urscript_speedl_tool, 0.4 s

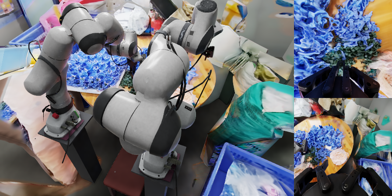R 252 512 811, 16 87 47, 93 2 -36, 88. L -105 858 1090, 0 100 -2, -19 -2 -98, 15. Camera 920, 0 71 71, 100 0 0

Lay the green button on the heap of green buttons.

speedl(in_tool([0.000, 0.000, 0.000, 0.00, 0.00, 0.00]), a=5) # right
rq_move(0) # right
speedl(in_tool([0.001, 0.001, 0.012, 0.00, 0.00, 0.00]), a=5) # left
rq_move(254) # left
